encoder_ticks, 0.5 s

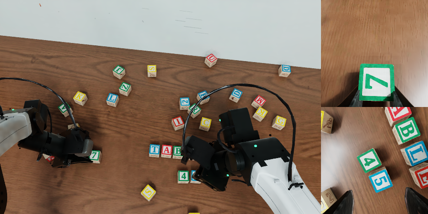R joints 18 98 70 -50 -21 -50, 317 -91 106, 8 38 -92, 94 -34 -6, 50. L joints 14 123 72 -52 44 107, 341 221 20, 3 -71 -70, -100 -5 0, 29. Camera 134 9 777, 46 3 -89, 11 -99 3
2252,3158,2841,1484,1811,1475,50,2202,3443,2869,1453,2552,3271,29

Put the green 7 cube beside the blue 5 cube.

2290,3208,2955,1407,1822,1823,50,2202,3443,2869,1453,2552,3271,20
